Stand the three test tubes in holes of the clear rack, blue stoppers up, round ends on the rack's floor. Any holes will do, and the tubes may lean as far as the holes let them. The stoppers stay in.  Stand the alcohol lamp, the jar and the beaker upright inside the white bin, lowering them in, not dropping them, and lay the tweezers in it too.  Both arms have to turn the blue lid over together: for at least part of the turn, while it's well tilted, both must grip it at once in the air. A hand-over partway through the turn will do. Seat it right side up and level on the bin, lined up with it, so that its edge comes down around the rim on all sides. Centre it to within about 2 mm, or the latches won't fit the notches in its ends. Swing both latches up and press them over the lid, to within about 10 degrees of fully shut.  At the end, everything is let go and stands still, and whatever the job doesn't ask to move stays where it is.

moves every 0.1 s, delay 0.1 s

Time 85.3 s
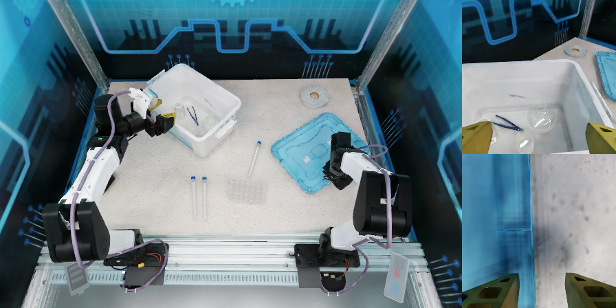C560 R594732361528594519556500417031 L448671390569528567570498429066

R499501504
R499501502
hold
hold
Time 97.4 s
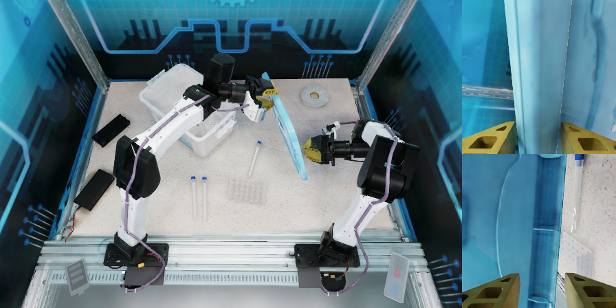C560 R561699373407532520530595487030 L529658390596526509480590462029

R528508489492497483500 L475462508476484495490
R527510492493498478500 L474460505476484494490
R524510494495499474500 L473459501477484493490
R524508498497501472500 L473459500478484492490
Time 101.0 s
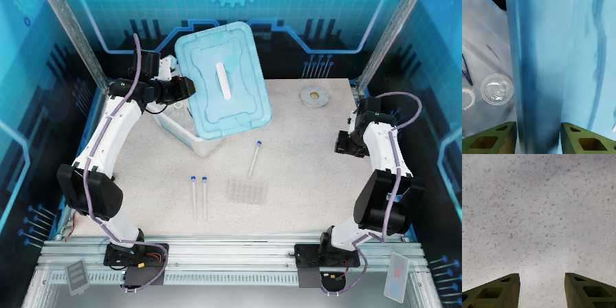C560 R594705374506597525597500474030 L463665402551565556581441495029

L473522494482481495490
L473524496482481495490
L473526497481481495490
L473529497480481495490
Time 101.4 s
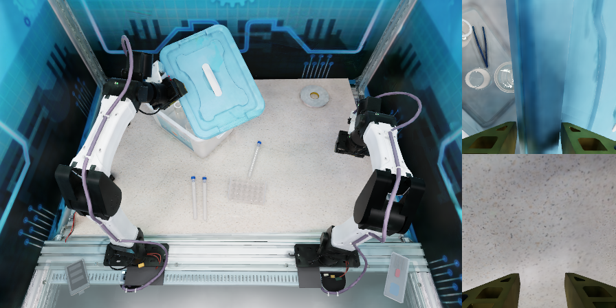C560 R594705374506597525597500474030 L455669401545571554575437520029

L474532498480481495490
L475533499480480495490
L476532498481481496490
L479531497483483496490
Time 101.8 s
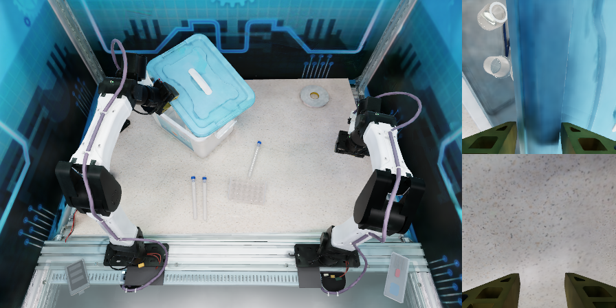C560 R594705374506597525597500474030 L448676401540577549565438545029

L482529497485486497490
L486527497488490498490
L489527496490493500490
L491527495491495501490
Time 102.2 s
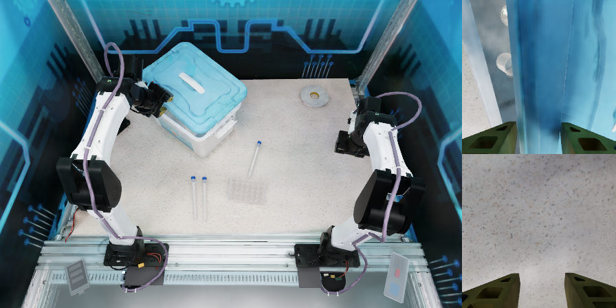C560 R594705374506597525597500474030 L445680401538580547556440557029

L492528495492496501490
L491527496492496501490
L491527497493497501490
L491525498494497501490
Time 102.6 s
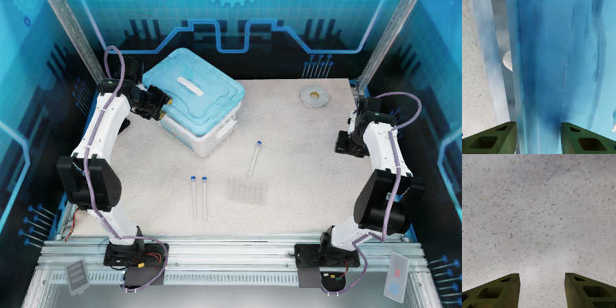C560 R594706374506597525597500474030 L444683400537582544553443562029

L493522498495498501490
L494519499496499502490
L495515500498500502490
L495515500
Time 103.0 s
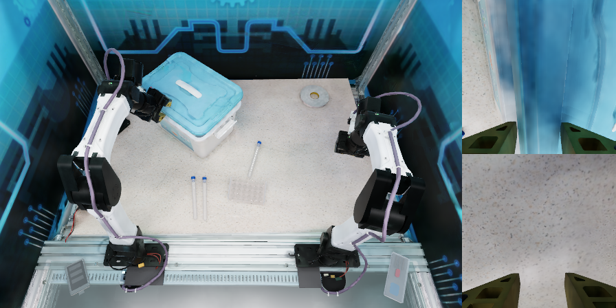C560 R594706374506597525597500474030 L443685400536583543552444565029

L495515500
L495514501
L496511501
L497507502
L499503502
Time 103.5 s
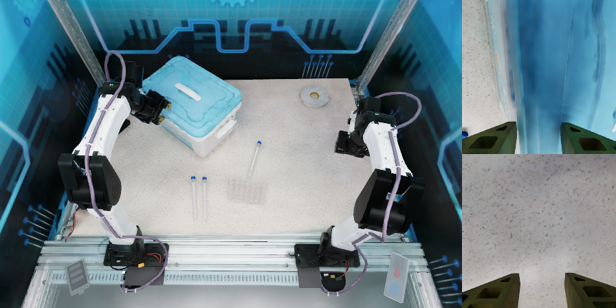C560 R594706374506597525597500474030 L442688399535584541552446567029

hold
hold
hold
hold
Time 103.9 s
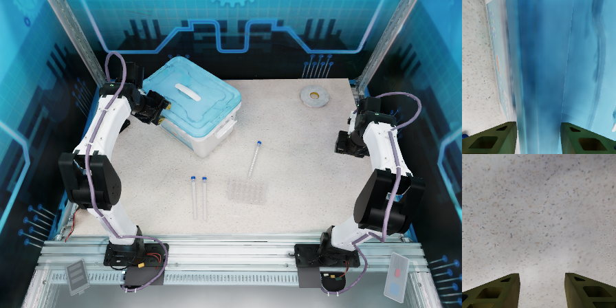C560 R594706374506597525597500474030 L442689400535584541552446566029

hold
L501503499498501499490
L502506498496502499490
L502508498496502499490
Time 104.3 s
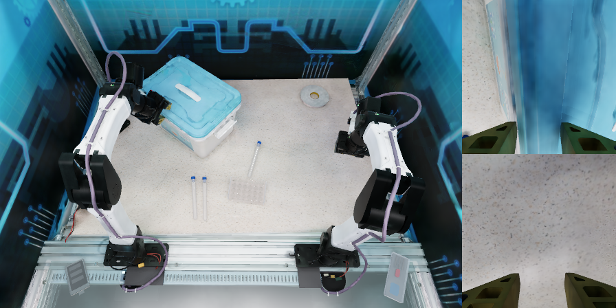C560 R594706374506597525597500474030 L441690400535585541553447566029

L503508498497501498490
L503504497498501498490
L503505496
L503507496
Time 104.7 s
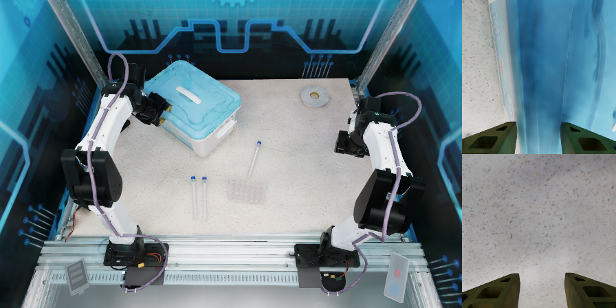C560 R594706374506597525597500474030 L441692400535585539554448567029

L503508496
L502505497
L502503496
L501501495
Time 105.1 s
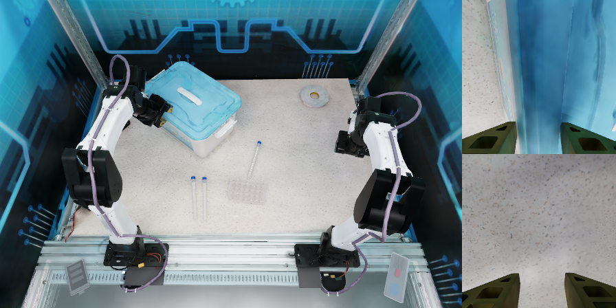C560 R594706374506597525597500474030 L442694401536585539554447566029

L501501495
L502501495
L501501495
L501501495
L501501495
L501501495
L501501495
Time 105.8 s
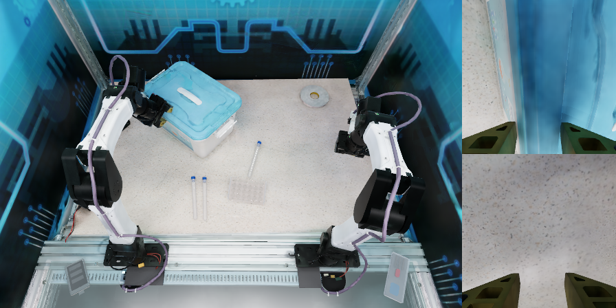C560 R594706374506597525597500474030 L442694401536585539554447566029

L501501495
L501501495
L501501495
L501501495
L501501495
L501500495
L501500496
L500500496
L500500497
L500500498
L500499498
L499499498
L500499498
hold
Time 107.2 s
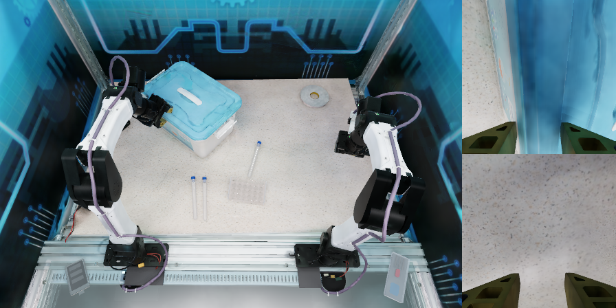C560 R594706374506597525597500474030 L442694400537585539553447566029

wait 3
L499500499
L498500498
L498501498
L499501498
hold
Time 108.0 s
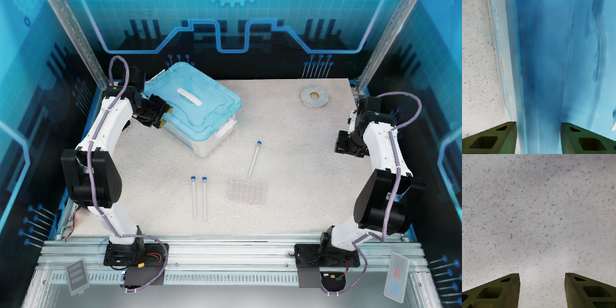C560 R594706374506597525597500474030 L442694399537585538553447566029

hold
hold
hold
hold
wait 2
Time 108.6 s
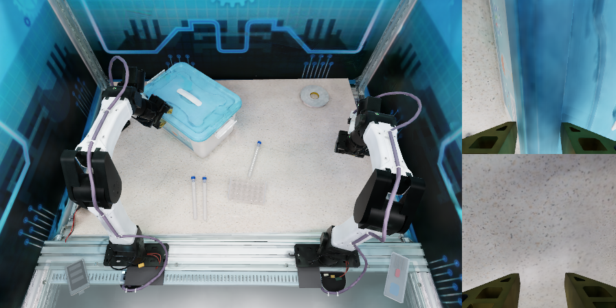C560 R594706374506597525597500474030 L442694399537585538553447566029

L500501501
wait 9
L499503502
L499504502501501499490
L499504502
L499504501
